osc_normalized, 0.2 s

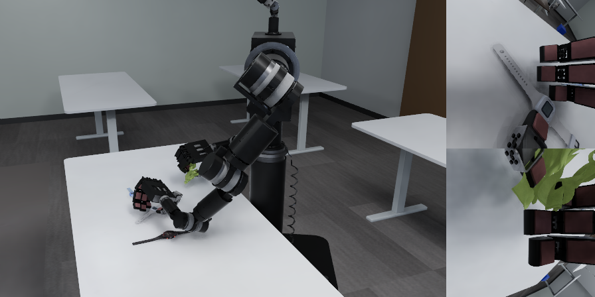R 458 -102 58, 9 72 -69, 100 -4 9, 0, tips -23 93 158, 2 97 126, -26 99 88, -23 120 66. L 559 208 15, -10 -80 -59, -99 16 -5, 31, tips -22 -99 156, -20 -140 155, -40 -148 122, -38 -167 96. Base. Camera 46 1869 930, 11 -93 -34, -99 -11 0

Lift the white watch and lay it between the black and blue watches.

[0.000, 0.000, 0.000, 0.000, 0.000, 0.000, 1.00, 0.000, 0.000, 0.000, 0.000, 0.000, 0.000, 0.000, 0.000, 0.000, 0.000, 0.000, 0.000, 0.000, -0.013, 0.003, 0.003, 0.000, -0.004, 0.51, 0.000, 0.000, 0.000, 0.000, 0.000, 0.000, 0.000, 0.000, 0.000, 0.000, 0.000, 0.000, 0.000, 0.000, 0.000]
